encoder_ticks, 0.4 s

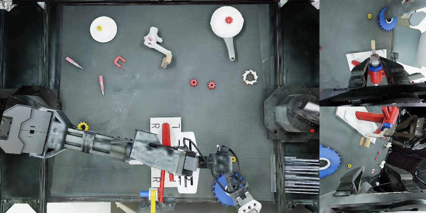R joints 60 10 14 -43 95 37, -188 -197 168, 66 40 -63, 53 34 77, 60. L joints -11 34 -36 -8 75 -14, -146 -79 156, -18 -23 -95, -98 -1 19, 28. Camera -21 -3 832, 6 1 -100, 0 -100 -1
2728,2162,2212,1563,3123,2469,60,1920,2430,1641,1955,2903,1893,28

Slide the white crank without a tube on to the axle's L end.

2728,2162,2212,1563,3123,2469,62,1872,2473,1559,2078,2969,1844,0
